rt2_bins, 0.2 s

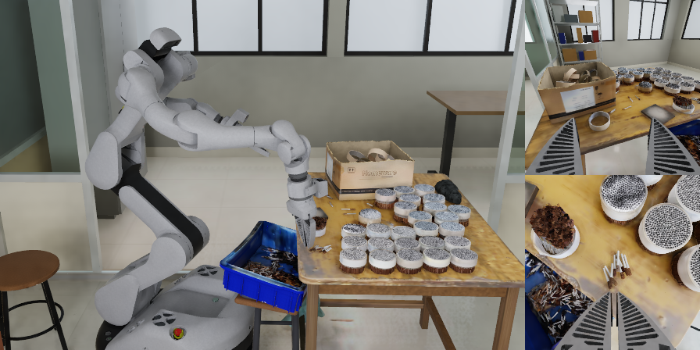R 627 -212 37, 12 14 -98, 81 -59 1, 8. L 336 269 183, 93 2 -38, 2 -100 -1, 119. Camera 1021 -1732 843, -32 88 -34, 94 34 0

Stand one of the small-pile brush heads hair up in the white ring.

0 128 129 123 132 125 121 235 128 128 128 128 128 128 2
